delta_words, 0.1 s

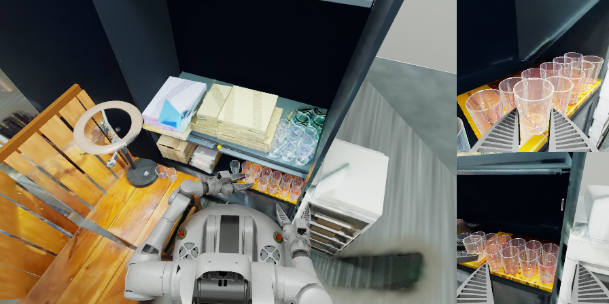R 261 1110 472, 7 36 93, 100 -2 -6, 118. L 87 1216 659, 86 38 35, 38 0 -93, 44. Camera 1279, -1 82 57, 100 1 0

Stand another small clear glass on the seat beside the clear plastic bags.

R close 1 L left 33 up 3 near 10 ccw 2 close 4
